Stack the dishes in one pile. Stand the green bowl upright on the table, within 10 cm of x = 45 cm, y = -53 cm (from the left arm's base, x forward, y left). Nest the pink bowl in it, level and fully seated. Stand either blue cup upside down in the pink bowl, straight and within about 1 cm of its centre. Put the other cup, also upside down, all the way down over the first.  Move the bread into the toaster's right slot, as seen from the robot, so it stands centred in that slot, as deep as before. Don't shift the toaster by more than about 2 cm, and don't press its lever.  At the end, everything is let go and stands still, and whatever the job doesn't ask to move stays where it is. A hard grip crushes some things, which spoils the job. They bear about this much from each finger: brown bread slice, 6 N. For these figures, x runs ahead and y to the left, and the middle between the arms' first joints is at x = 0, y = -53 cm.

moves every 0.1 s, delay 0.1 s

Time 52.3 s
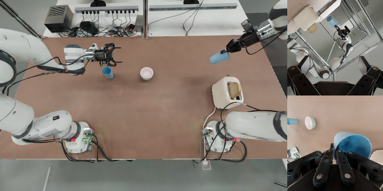C570 R630654384440580498580560505004e640563275 L463654382600500502498438579084e370571297

R467498495498503505497
R466498495498503505497
R463498496498503506497
R458497496498504508497
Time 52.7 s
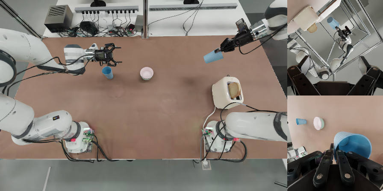C570 R618652384434575497575566505004e639563274 L463654382600500502498438579084e370571297

R468500495498504506497
R467500494498504505497
R464499495498504506497
R458498496498504507497
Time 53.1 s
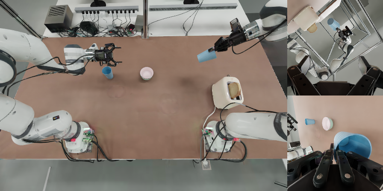C570 R606650384427569497568573505004e638563274 L463654382600500502498438579084e370571297

R468501496498504505497
R468502497498504505497
R465502498498504505497
R460502499498504507497
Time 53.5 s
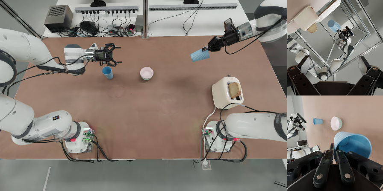C570 R594647383421562496562579505004e637563274 L463654382600500502498438579084e370571297

R469505499499504504497
R468506500499504504497
R465506501499504505497
R460505501498504507497
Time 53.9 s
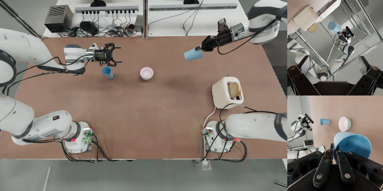C570 R582645383417555496555583504004e636563274 L463654382600500502498438579084e370571297

R470508501498503505497
R469510502499503505497
R466511504499503506497
R459511504499503507497
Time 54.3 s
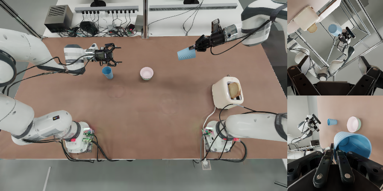C570 R571642382412548496548588503004e635563274 L463654382600500502498438579084e370571297

R469514504499502505497
R467515504499502505497 L504501500
R465513505499502506497 L509501500
R459512505499503507497 L514500501
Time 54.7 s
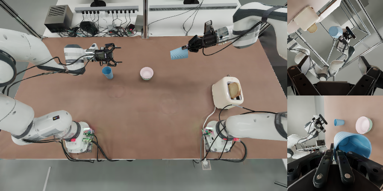C570 R559641382408540496540592502004e634563276 L464654381600500502498438579084e370571297

R469514505499502504497 L512500501
R467515505499502504497 L518501501
R464513507499502506497 L523501502
R458512508500502507497 L528502502
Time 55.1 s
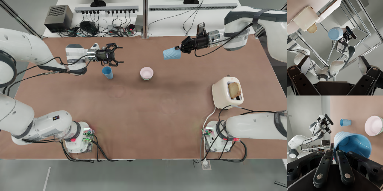C570 R547641381405532496532595502004e632564279 L467653381600501503498438579084e371571297

R467513508500502505497 L524502502
R465515509499502505497 L525503503
R462514510499502506497 L526504504
R456515510499502507497 L528505505
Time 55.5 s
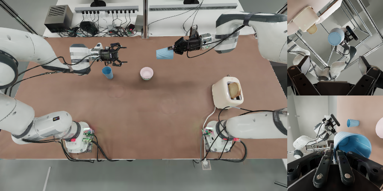C570 R536641380403523496523597502004e631565283 L474653381600502503499438578084e373571297

R465516509499501504497 L524505504
R467517509499501503497 L524505505
R470516510499502502497 L523505505
R472515510499502502497 L523505505
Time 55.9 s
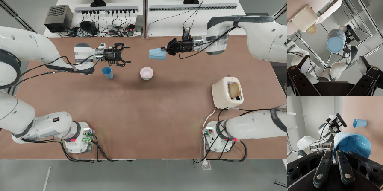C570 R525641380401516496516599501004e628567288 L480653381600502503499438579084e374572299

R474515509 L522505504
R477515508499502501497 L519505504
R484515509 L514505504
R487515508 L512506505
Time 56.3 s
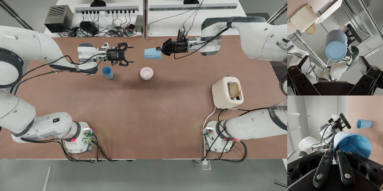C570 R518642381401512496512599501004e627568292 L485653381600502502499439579084e375573300

R488515508 L512506505
R488514508499502498497 L513506504
R487514507499502498497 L514506504
R487514507499502498497 L515506503
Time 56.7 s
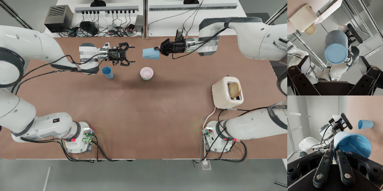C570 R515642381401511496511599501003e626569293 L487653381600502502499439579084e376573301

R488515506499502498497 L513506504
R491515507499502497497 L511506504
R493515507500502497497 L508506504
R495515507500502497497 L506506504
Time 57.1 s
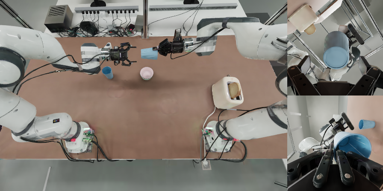C570 R513642381401511496511599501003e625569294 L489653381600502502499439579084e376574302

R496515506499502498497 L506506503
R497515506499502498497 L505506503
R497515506499502498497 L505505503
R497513505 L503504503
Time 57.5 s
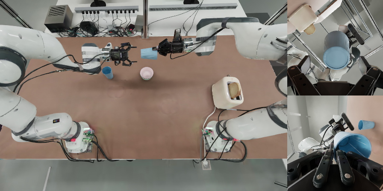C570 R513643381401511497511599501003e625570295 L490653382600501502499439579084e376574303

R497508504 L501503502
R498503502
hold
L499498499
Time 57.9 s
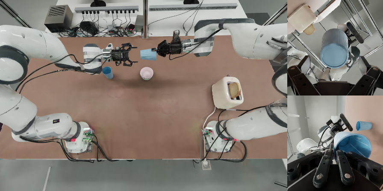C570 R512646383401513498513599500003e624570297 L491654383600500503498439579084e376576305

R501498499 L499498499
R501499499 L499498498
R501499499 L499498498
R501499499 L499498498
R501499499 L499498498
R501499499 L499498498
R501499499 L499498498
R501499499 L499498498
R501499499 L499499498
R501499499 L499499498
R501499499 L499500498
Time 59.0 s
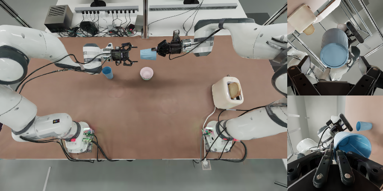C570 R512646383401512498512599500003e624571297 L491654383600500503498438579084e376576305

R501499499 L499501498
R501499499 L499501498
R501500499 L499501498
R501500499
R501501498
